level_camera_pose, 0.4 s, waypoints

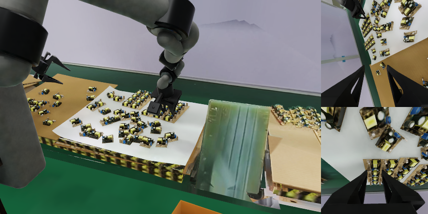R 31 480 841, 13 96 23, -88 0 48, 36. L -372 352 891, 76 61 23, -50 77 -39, 55. Camera 522, 0 48 88, 100 0 0
R508620460513596523412500548036 L407588473576561523450577461055

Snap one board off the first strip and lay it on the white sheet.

R508623461513597522412500548038 L407588473576561523450577461056
